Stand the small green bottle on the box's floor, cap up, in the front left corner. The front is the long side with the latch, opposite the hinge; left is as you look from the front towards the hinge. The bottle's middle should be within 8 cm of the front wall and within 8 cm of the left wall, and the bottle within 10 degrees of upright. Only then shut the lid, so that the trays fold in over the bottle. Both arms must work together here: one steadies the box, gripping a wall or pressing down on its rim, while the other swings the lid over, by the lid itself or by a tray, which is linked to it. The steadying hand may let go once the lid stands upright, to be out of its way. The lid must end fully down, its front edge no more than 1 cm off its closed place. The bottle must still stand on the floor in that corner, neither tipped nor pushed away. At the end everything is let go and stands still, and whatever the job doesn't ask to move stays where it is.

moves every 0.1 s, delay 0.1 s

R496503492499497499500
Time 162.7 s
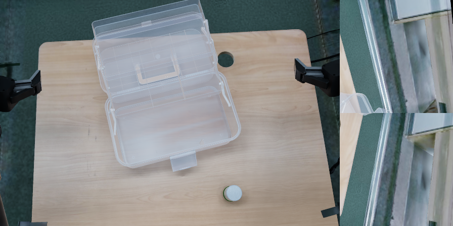C575 R581686335474557578595502530107e577652208 L417686327517556581598501479106e435654204

R493506483498494497500
R486513464495488494494e529489473
R480518449493483492494e538483465
R478523440491480490490
R475523437491479490493
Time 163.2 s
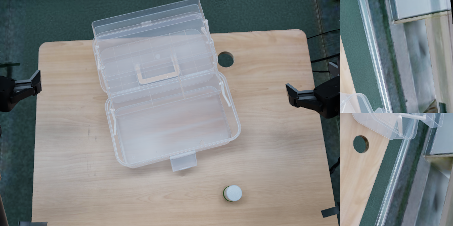C575 R574691319465565568588497548101e586648199 L417686327517556581598501479106e435654204

R475522437491479490491
R475523436491479490494
R474522437491479490492
R474522436491479491494
R474521436491479491491
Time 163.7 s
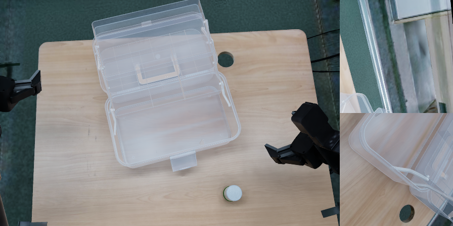C575 R559703286458582539560493580088e600636186 L417686327517556581598501479106e435654204

R475522436491479491494
R475520440491480492492
R477518443491481492495
R483512460494487495495
R488507476497492497500
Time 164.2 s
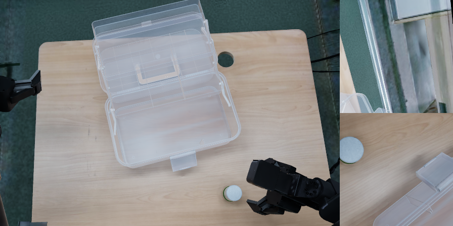C575 R547712258462591513531500595078e608629185 L417686327517556581598501479106e435654204

R496503490499496498500
R498500497
hold
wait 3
R497507501
R494515501
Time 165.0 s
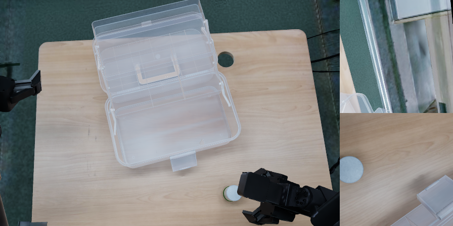C575 R546714256463592511527500596076e608630187 L417686327517556581598501479106e435654204

R489528502500500501492
R485537503500500501492
R485536503499501500485
R486531503500500500489
R490520503500500500490
